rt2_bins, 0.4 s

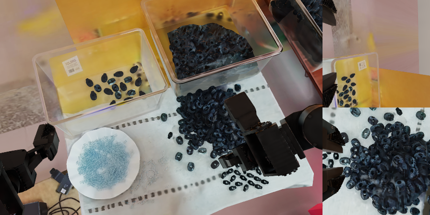R 301 -209 40, 23 2 -97, 10 -100 0, 27. L 481 232 240, 81 -11 -58, -14 -99 -1, 82. Camera 172 46 879, 35 -14 -92, -37 -93 0

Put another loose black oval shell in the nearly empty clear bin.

0 131 128 115 128 128 127 168 128 128 128 128 128 128 0
